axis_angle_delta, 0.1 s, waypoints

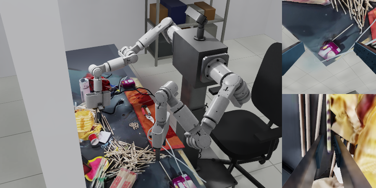R 592 -160 18, 10 22 -97, 99 11 13, 17. L 414 438 230, -3 1 -100, -62 -78 1, 94. Camera 869 1410 1292, -28 -78 -56, -94 34 0

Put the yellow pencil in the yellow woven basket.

right position: 0.0 0.0 -0.2; rotation: -0.99 -0.08 -0.13 0.2; gripper: 1.6
left position: -0.1 0.0 -0.1
